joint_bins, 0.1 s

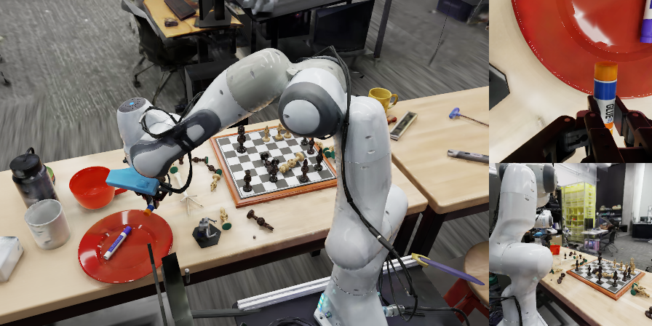R joints 33 15 17 -116 -7 130 90, 388 446 87, -1 -1 -100, 59 81 -1, 19. Camera -514 458 965, 73 -24 -64, -31 -95 0

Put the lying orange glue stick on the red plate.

132 129 129 129 126 129 136 0
